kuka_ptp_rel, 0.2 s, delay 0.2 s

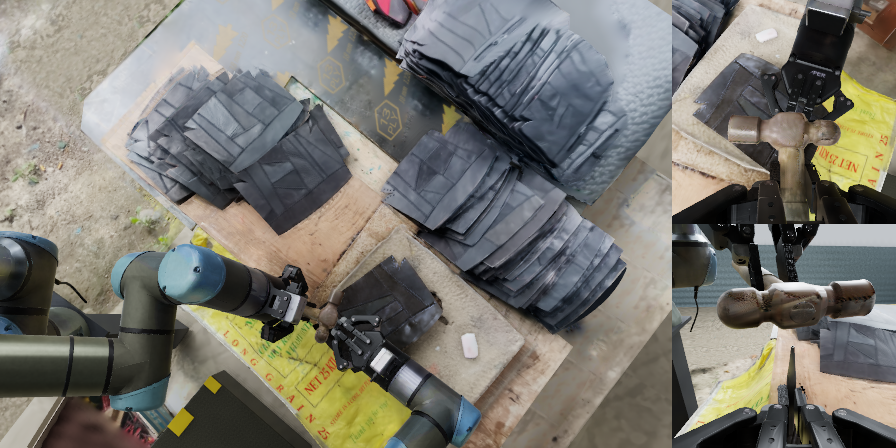R joints 75 -84 144 -124 -23 62, 370 -93 122, 8 93 -35, 100 -9 0, 8. L joints 30 -90 121 -150 -97 -166, 357 -42 211, 12 -47 -88, -97 -25 0, 22. Camera 377 -98 1136, 16 10 -98, 55 -84 0

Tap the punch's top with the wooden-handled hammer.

R: PTP_REL {A1 -0.01, A2 1.16, A3 0.27, A4 -1.43, A5 0.02, A6 -0.09}
R: GRIP(0.0)
L: PTP_REL {A1 0.17, A2 0.80, A3 1.09, A4 -1.91, A5 -0.08, A6 0.14}
L: GRIP(0.0)
